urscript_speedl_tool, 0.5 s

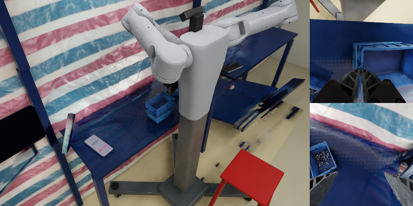R 299 767 1395, -53 82 22, 39 1 92, 82. L 83 855 1091, -16 98 -14, -71 -22 -67, 2. Camera 968, 0 64 77, 100 0 0

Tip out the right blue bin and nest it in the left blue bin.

speedl(in_tool([0.000, 0.000, 0.000, 0.00, 0.00, 0.00]), a=5) # right
rq_move(2) # right
speedl(in_tool([0.001, -0.001, 0.007, -0.03, 0.00, 0.01]), a=5) # left
rq_move(255) # left
